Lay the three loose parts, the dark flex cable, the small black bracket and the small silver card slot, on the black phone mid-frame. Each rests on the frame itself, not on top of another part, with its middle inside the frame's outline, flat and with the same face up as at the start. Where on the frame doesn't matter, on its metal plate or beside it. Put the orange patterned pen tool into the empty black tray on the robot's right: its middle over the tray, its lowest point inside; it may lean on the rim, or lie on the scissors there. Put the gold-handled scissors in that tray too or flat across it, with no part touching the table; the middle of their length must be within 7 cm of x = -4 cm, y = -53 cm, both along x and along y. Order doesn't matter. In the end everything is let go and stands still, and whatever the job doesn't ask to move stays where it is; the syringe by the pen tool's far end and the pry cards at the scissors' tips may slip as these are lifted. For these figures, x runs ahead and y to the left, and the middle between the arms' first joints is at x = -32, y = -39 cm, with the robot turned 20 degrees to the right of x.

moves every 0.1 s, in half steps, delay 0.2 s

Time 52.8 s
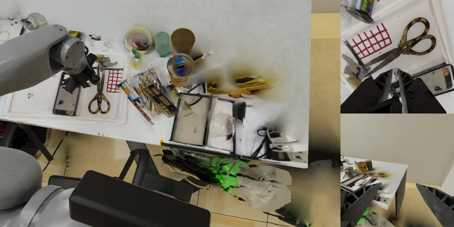C575 R628661249484526595599501516078e573615159 L430714333500600500449500414009e388613279

L500502498500500500492
L500502498500500500492
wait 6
L500482498500518500492
L499462496500536500492
L489454494502548500492
L481458485502556500492
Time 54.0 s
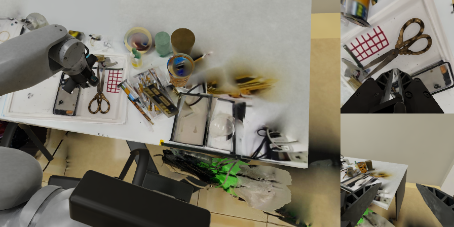C575 R628661249484526595599501516078e573615159 L430711332500600500438500421009e386611279

L466474470500558502492
L458486459500560500492
L452496448500560500492
L449498444500558502492
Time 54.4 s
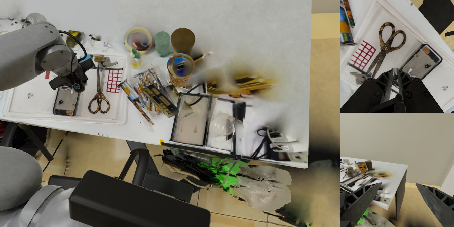C575 R628661249484526595599501516078e573615159 L425706327501600501410501456009e381602275

L451504446498554502492
L456510451498552500492
L472524469498530500492
L487534484498506502492
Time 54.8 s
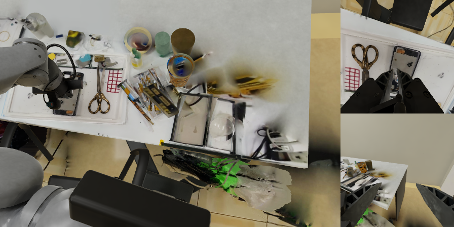C575 R628661249484526595599501516078e573615159 L416707317501600501400501497009e377594271

L499526496
L504516497
L502506500500500498514
L502502500500500498511
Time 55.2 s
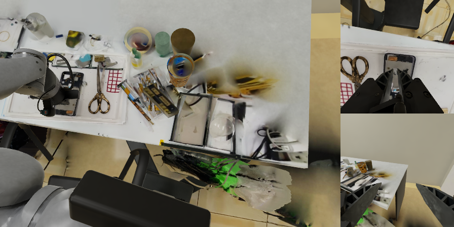C575 R628661249484526595599501516078e573615159 L414712315500600500400500500009e377594270

L500500500500500500507
hold
hold
hold
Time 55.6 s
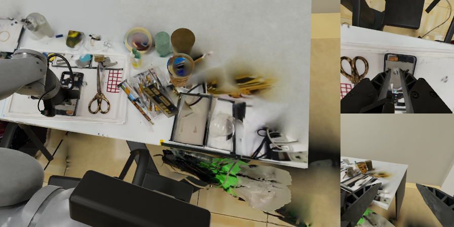C575 R628661249484526595599501516078e573615159 L414712315500600500400500500019e377594270

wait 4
L502478502
L502458502
L541462525502498500507
L581478540502498500507
L615492548501500496511
L617498550501500496508
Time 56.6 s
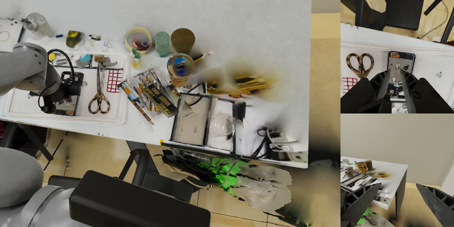C575 R628661249484526595599501516078e573615159 L421706318499600500400499498025e379596272

L589516541
L560532530
L523522514
L511506504
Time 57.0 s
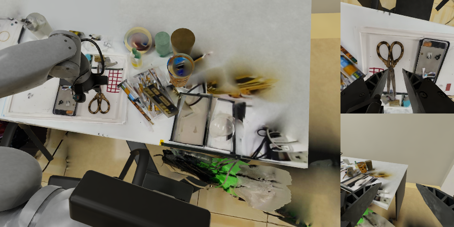C575 R628661249484526595599501516078e573615159 L438709326500600500400500498033e385608278

hold
hold
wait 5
L500510502
L503518504500502502500
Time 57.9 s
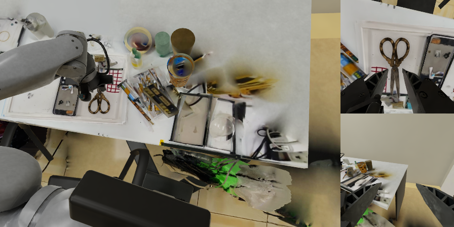C575 R628661249484526595599501516078e573615159 L439710326500600500400500498033e387611280

L502520502
L502518498
L500512498
L501510496
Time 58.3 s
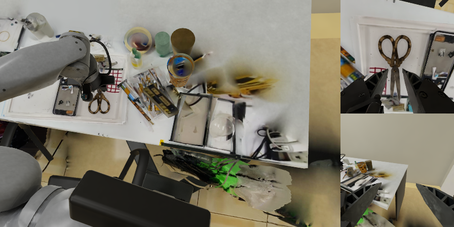C575 R628661249484526595599501516078e573615159 L440713327500600501400500499033e388613280

L502506498
L499504496
L500502498500500498467
L500500498500500500467
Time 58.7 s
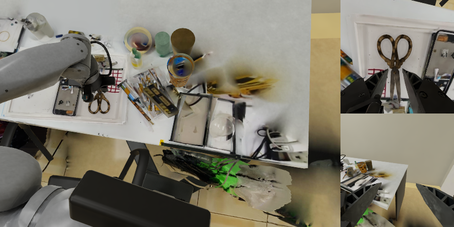C575 R628661249484526595599501516078e573615159 L440714327500600501400500499033e388614280

L498500498500500500481
L500500498500500500481
L500500498500500500481
hold
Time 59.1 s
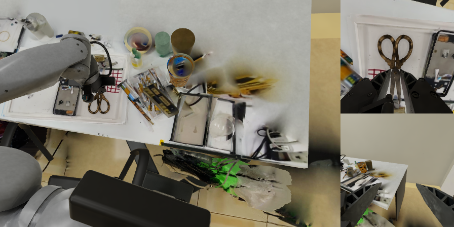C575 R628661249484526595599501516078e573615159 L440714327500600501400500499020e389614281

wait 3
L500486498486500501490
L499472494474500501490
L503472485486500499490
L506480468
L503460459502502500490
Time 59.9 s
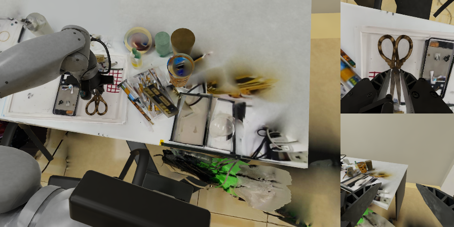C575 R628661249484526595599501516078e573615159 L439711324500599489400500499020e388612281

L502434465502504500490
L536426463506506499490
L572430458510508498490
L604450446508510497490
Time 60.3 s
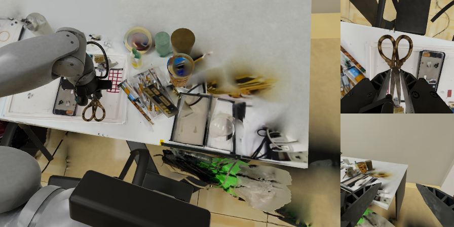C575 R628661249484526595599501516078e573615159 L441700316498600491400499501020e386609280

L616468448506510497490
L627480452505512495490
L631484460507510495490e578548557
L635488469506510497490e596542568
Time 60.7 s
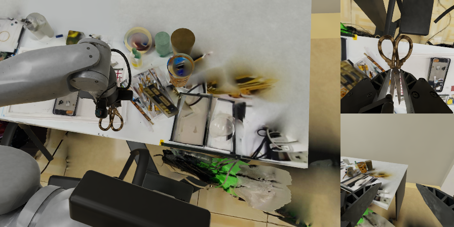C575 R628661249484526595599501516078e573615159 L463693306499600496400499506020e393614285

L633492482506512499490
L636496489508510497490
L636496485506510497490e625506560
L630500490508510499490e628494554
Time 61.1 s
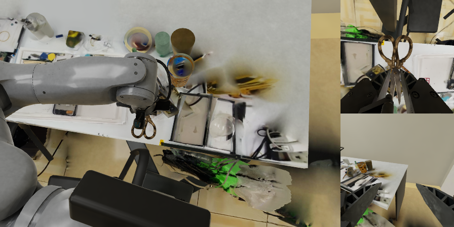C575 R628661249484526595599501516078e573615159 L489692300500600500401500512020e413622296

L627504495508510499490
L595528507506508499490
L564552519e570490514
L531564523e543480514
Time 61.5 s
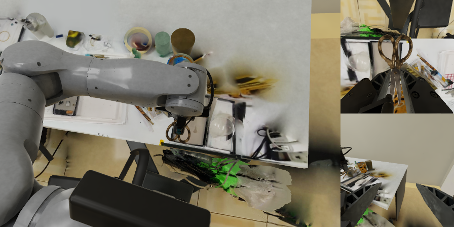C575 R628661249484526595599501516078e573615159 L513694299501600505402501518020e434623303

L510558531
L499534518
L501510506
L504500499
